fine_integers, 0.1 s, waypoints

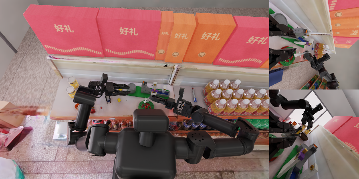R 372 -41 129, 34 94 -10, 68 -32 -66, 10. L 397 125 162, 20 -93 -32, -97 -23 6, 32. Camera -167 46 1088, 53 3 -85, 8 -100 1
37174,-4074,12908,-16981,-4356,-8884,969,39694,12494,16191,16553,-12439,11305,3189

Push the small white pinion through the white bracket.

37255,-4149,12885,-16979,-4359,-8887,0,34253,3863,10014,16845,-9634,10801,3195
